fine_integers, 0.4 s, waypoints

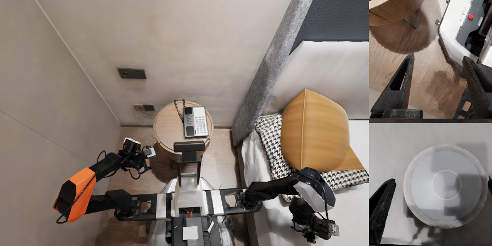R -179 -591 160, -28 -65 -71, -92 39 1, 100. L 168 198 248, 17 -47 -87, -94 -34 0, 55. Camera -99 28 1119, 50 -3 -87, -6 -100 0
-17871,-59102,15991,13491,-20203,5472,10032,16752,19794,24777,22691,-16011,6122,5511

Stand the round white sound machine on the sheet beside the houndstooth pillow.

-17342,-58632,17991,13494,-20208,5472,10068,16758,19797,24741,22717,-15978,6125,5552
